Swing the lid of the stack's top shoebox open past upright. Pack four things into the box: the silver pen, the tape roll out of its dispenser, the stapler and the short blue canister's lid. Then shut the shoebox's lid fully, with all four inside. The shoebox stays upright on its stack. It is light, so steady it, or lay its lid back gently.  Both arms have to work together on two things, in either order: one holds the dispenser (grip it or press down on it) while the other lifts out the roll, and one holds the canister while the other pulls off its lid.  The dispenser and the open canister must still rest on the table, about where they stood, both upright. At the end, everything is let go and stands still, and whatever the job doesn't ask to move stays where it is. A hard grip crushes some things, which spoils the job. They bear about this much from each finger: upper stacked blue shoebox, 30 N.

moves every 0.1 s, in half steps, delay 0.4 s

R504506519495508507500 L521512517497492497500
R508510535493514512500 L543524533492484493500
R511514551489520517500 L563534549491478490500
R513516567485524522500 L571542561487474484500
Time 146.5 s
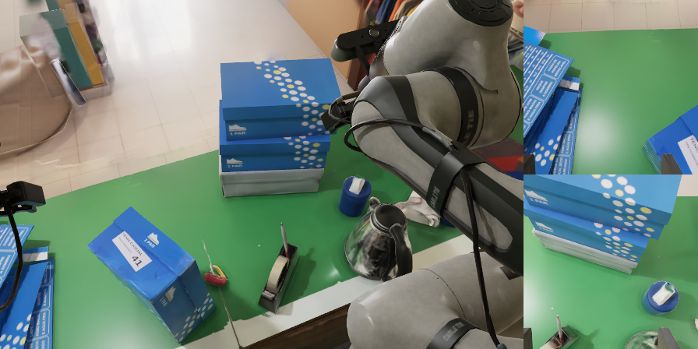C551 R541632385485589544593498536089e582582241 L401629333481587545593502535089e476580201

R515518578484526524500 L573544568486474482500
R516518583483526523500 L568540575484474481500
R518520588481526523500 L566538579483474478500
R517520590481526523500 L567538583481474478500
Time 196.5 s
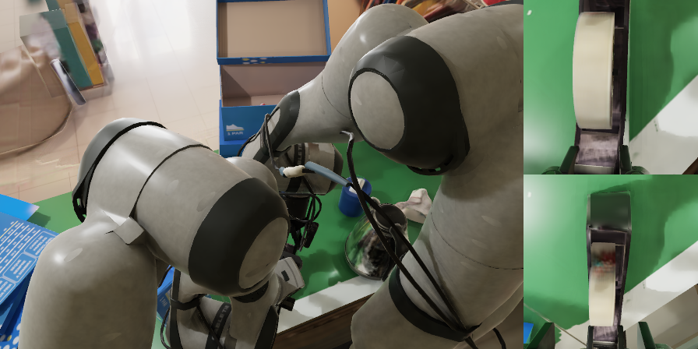C551 R511717364486593466593500462063e545559324 L503737344512594531593501462033e479579304

R494576476 L512508496
R491584478499502497500 L512508496
R491588478 L512508496
R492568486 L512508496
R494548493 L512508496
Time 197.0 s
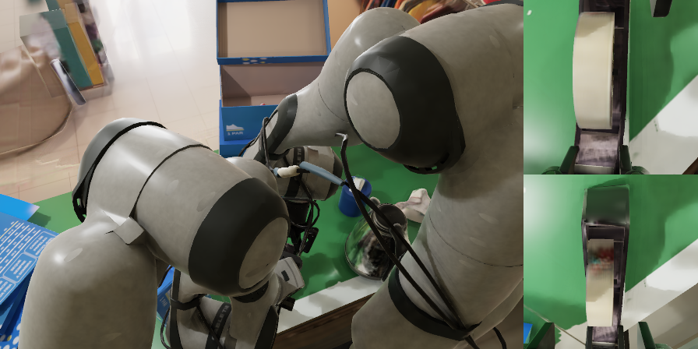C551 R510721361484593466592501460063e543560326 L503737344512594531593501462033e479579304

R492528503500498500460 L512508496
R490518509500498500460 L511508498
R488514510500498500460 L512508496
R490514509500498500460 L512508496
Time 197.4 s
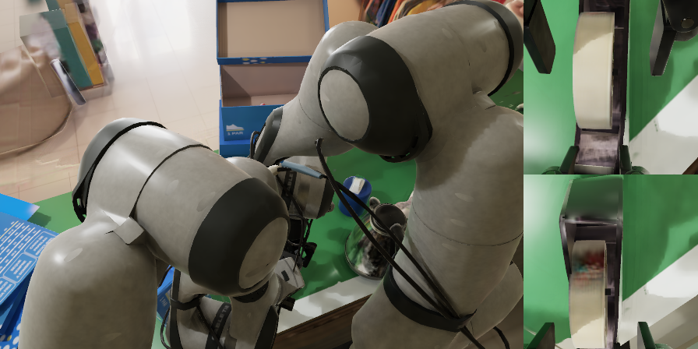C551 R510730357485593466591499459063e539563332 L503737344512594531593501462033e479579304

R492514505500498500461 L512508496
R497512503500500500470 L512508496
R499510502498500499479 L511508498
R499510502498500499479 L511508498
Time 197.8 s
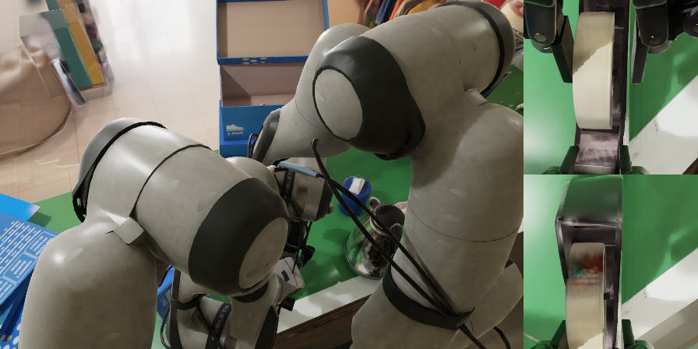C551 R509731358485593466591500459030e538564334 L503737344512594531593501462033e479579304

R499510502498500499479 L512508496
R499510502 L511508498
R499510502 L511508498
R499510502 L512508496
R499510502 L512508496
R501492503495500502490 L511508498
R501474503490500505490 L511508498
R502452507485500505490 L512508496
R507430511482500508490 L512508496
R514400526482500508490 L512508496
R519374539483500506490 L512508496
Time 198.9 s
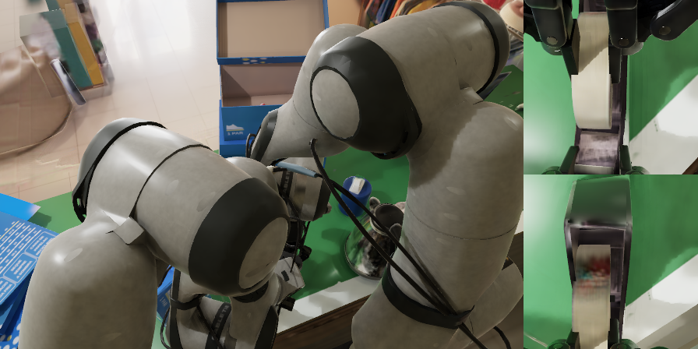C551 R508731358485593466591500460022e538564334 L503737344512594531593501462033e479579304

R525358548485502505490 L512508496
R528350551485502505490 L512508496
R523386534490504503490 L512508496
R519424518494504498490 L512508496
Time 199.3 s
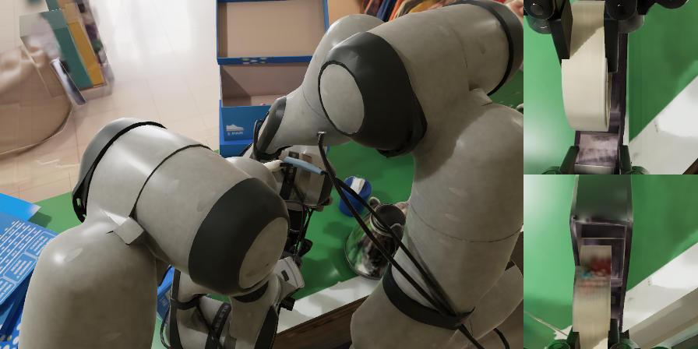C551 R509723360481588457592500461022e542563332 L503737345512594531593501463033e479579304

R519458496496502494490 L512508496
R518478486495500492490 L512508496
R519484484495500492490 L512508496
R518484486497502492490 L512508496
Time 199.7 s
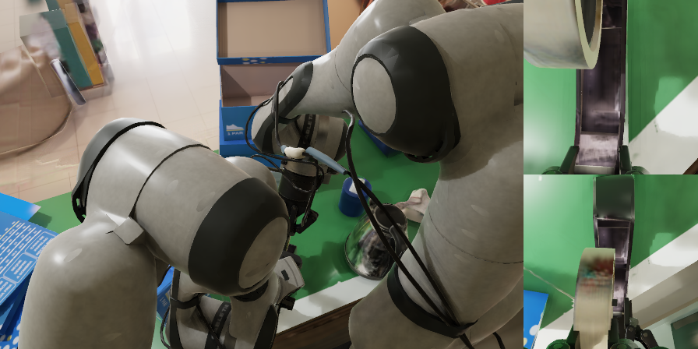C551 R510707369476585453592504460022e548559327 L503737345512594531593501463032e479579304

R514484490 L512508496
R511486493 L512508496
R508490495 L512508496
R506494496 L512508496
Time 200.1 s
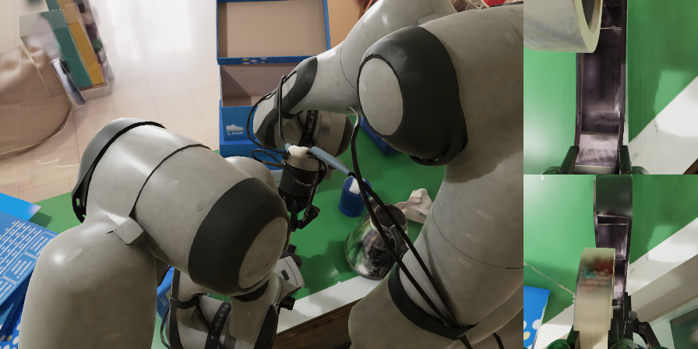C551 R511706367478585452592501460022e549558325 L503737345512594531593501463032e479579304

R503498497 L512508496
R503502499 L512508496
L512508496
L512508496
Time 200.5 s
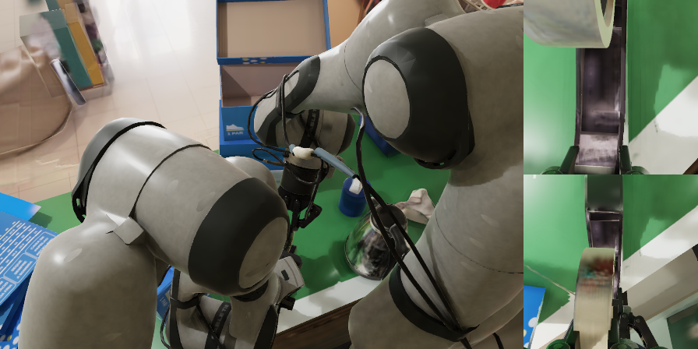C551 R512704367479585452591499459022e550558323 L503737345512594531593501463032e479579304

L512508496
L512508496
L512508496
L512508496
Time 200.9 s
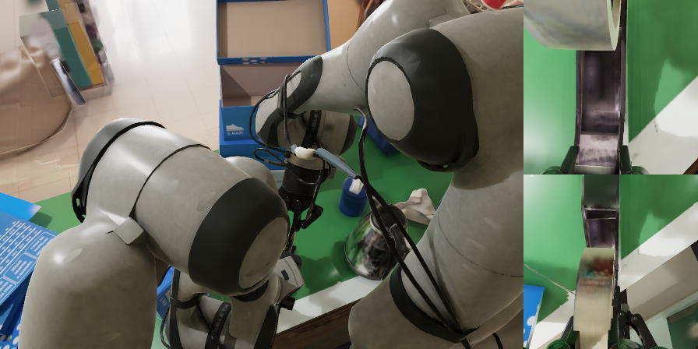C551 R513704366479585452591499459022e550557323 L503737345512594531593501463032e479579304

L512508496
L512508496
L512508496
L512508496
R492480521 L512508496496502500540
R486456537 L512508496496502500540
R482440549 L512508496496502500540
R479424556 L505502498497500501540
R478418558498500499490 L496498499497500501540
R481420555 L490494498499498502531
R478412564 L490470498498500499522
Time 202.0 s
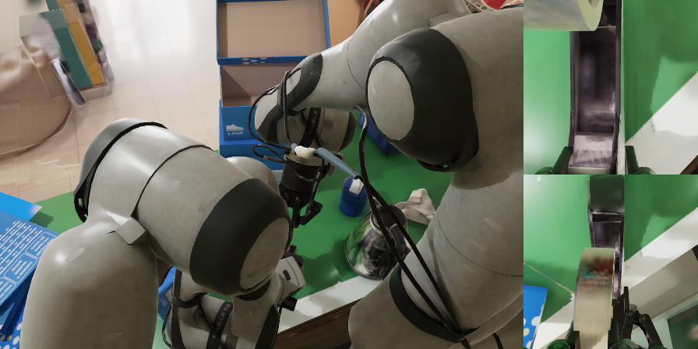C551 R511701370479586453592500460022e550557322 L505738344512595529592500462049e480579304

R475404572499498497490 L492448499499502497514
R471396581 L494426498498504495505
R468392584 L493412495498506495500
R467392586 L490404492496506494500
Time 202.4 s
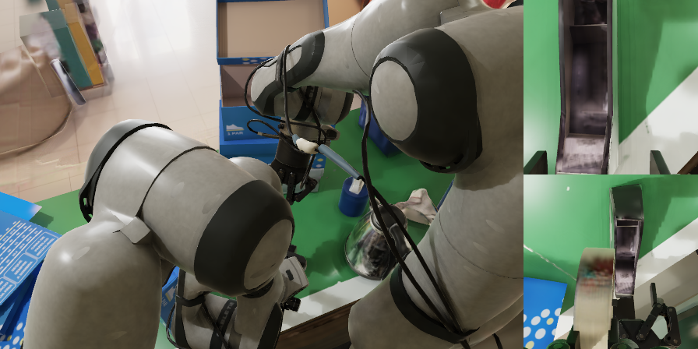C551 R508690380479586453592501460022e551557322 L506739344512595528592500462084e480578304

R467396586 L490400486496506494500
R470408579495498496490 L489422483498504495500
R472418569495498496490 L487446482
R474430558495498496490 L488468481
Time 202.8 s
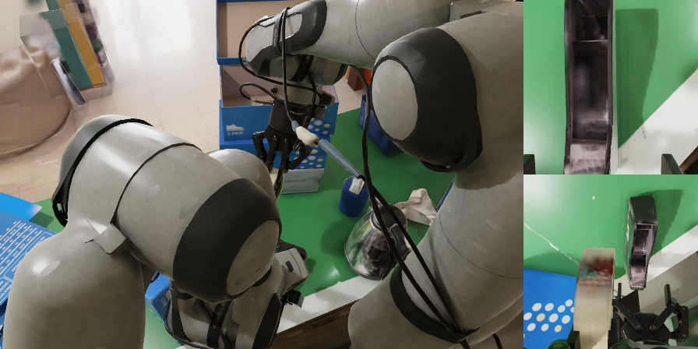C551 R505674391479587455592502461022e551557323 L506731346514595527592497460089e475573299

R473432554495498496490 L490482481
R473428554497496497490 L493488485
R474430552 L494488487
R472436562504492495490 L495488492
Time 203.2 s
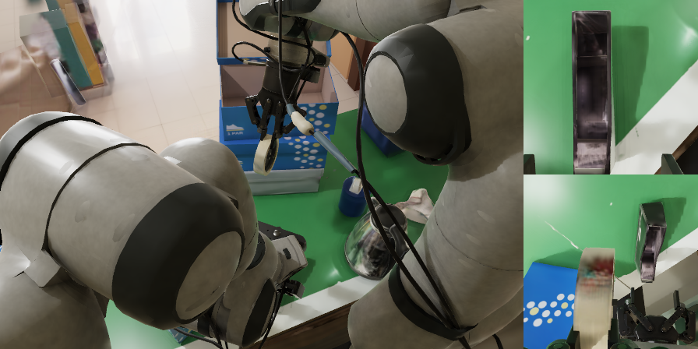C551 R502660402479587455592502462022e550558326 L506723346516595526591495459089e469566293

R471444572509490493490 L496488494
R468454573511488493490 L497492497
R463466580514484492490 L501496498
R461476586518480492490
